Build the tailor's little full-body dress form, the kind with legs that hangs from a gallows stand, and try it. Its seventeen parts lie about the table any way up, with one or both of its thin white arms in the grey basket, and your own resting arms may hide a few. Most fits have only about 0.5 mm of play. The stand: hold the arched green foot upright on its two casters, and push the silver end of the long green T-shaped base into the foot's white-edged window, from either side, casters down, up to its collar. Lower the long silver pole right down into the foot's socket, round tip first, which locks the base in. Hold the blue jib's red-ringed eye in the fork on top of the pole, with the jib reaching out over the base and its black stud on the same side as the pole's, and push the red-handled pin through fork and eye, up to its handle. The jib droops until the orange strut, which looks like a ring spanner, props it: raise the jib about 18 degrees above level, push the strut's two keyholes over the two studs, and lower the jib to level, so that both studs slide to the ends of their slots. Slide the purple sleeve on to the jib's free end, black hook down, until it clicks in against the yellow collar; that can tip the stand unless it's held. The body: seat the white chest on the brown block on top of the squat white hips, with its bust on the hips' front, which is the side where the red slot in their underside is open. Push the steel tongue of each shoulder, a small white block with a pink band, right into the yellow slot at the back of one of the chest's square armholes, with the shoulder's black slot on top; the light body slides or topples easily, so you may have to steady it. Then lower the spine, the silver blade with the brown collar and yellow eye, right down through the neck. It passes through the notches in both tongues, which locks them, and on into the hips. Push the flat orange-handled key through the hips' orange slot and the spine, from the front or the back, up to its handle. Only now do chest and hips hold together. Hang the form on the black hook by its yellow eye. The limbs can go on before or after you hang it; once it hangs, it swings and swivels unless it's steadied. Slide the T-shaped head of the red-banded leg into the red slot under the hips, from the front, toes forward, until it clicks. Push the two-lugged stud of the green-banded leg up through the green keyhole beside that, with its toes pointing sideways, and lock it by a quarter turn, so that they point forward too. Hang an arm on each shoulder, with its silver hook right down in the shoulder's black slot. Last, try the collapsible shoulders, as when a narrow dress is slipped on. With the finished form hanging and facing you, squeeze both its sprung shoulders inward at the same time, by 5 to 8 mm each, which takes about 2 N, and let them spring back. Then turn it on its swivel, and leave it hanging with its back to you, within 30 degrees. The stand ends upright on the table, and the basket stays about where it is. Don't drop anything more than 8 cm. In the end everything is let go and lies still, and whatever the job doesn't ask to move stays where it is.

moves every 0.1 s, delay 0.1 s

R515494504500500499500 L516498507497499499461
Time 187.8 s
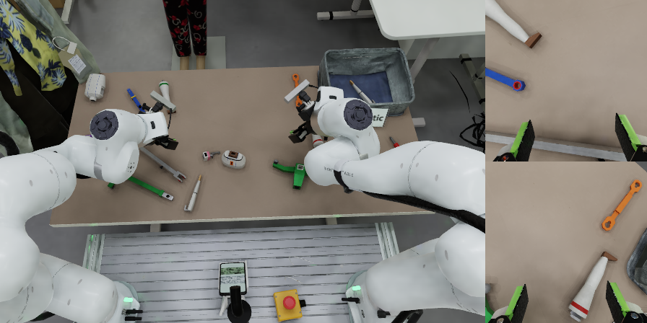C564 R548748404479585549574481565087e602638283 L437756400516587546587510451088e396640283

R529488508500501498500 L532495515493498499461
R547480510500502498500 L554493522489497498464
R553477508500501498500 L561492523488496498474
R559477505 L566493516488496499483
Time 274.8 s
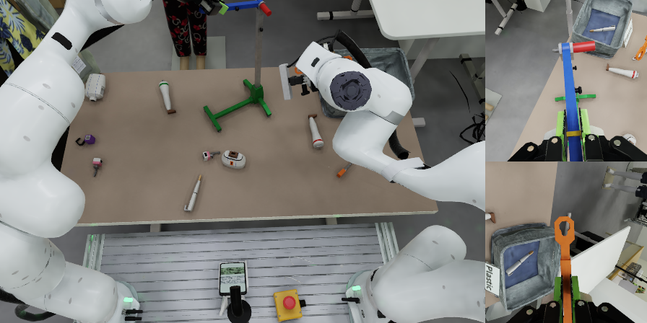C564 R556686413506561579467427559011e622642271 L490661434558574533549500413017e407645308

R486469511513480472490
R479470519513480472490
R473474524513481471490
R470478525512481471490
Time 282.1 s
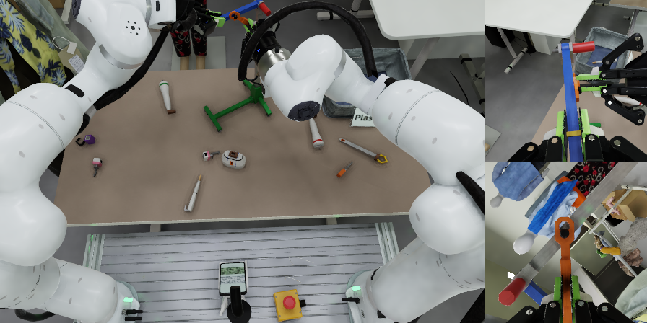C564 R506678442469519593437569465011e595640301 L489670434575550542549501413017e403641296

hold
R500500500500500500514 L500501499500500500514
R500500500500500500513 L500501499500500500513
R500500500500500500513 L500501499500500500513
R500501500 L498500503501499500505
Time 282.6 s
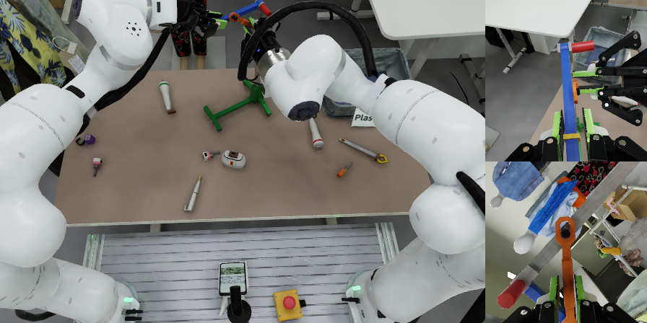C564 R506678442469519593437569465024e594640301 L489670433575551542548501412030e403641295

L498500503
hold
hold
hold
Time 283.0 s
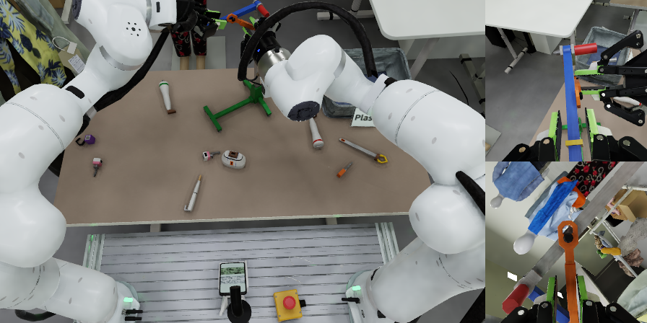C564 R506679442469519593437569465024e596640299 L489670433575550543549501413030e402641295

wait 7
R504497486 L493495497
R508494471 L486491493
R511493467 L479488488
R510496474 L477490486499501501500
R503501490 L476506488499503507509
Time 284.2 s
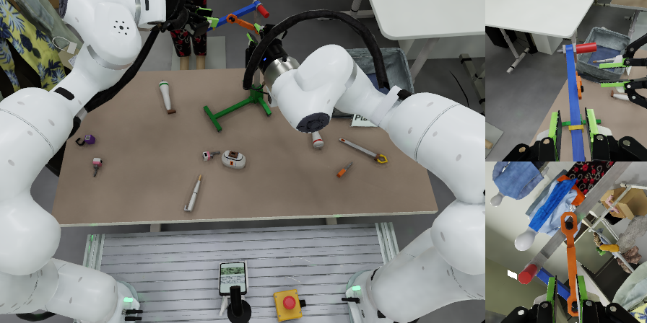C564 R509676431469519593437569465024e601639293 L482665430575550543549501413030e401640291

R500502497 L475522490498504513509
L472534492497504518507
L470537492497504519500
L461543491496503522500
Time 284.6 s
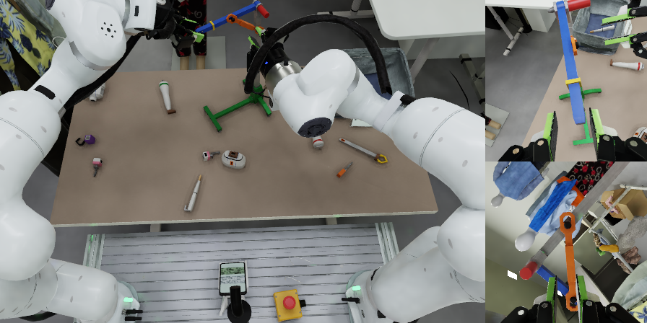C564 R510676430469519593437569465024e602639291 L471678426564568536541509409039e400640289

L454547490495503524500
L448545489494503525500
L445541490494503525500
L443540491494501524500
